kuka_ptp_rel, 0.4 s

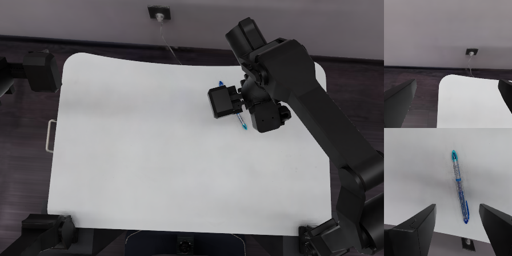R joints 29 110 93 -72 0 -168, 324 -127 103, 3 1 -100, -31 95 0, 45. L joints 0 72 78 -49 -1 1, 352 312 261, 73 1 -68, 0 -100 -1, 86. Camera 148 -6 751, 16 1 -99, 4 -100 0

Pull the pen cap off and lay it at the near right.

R: PTP_REL {A1 0.60, A2 1.95, A3 1.57, A4 -1.18, A5 -0.54, A6 -5.63}
R: GRIP(45.9)
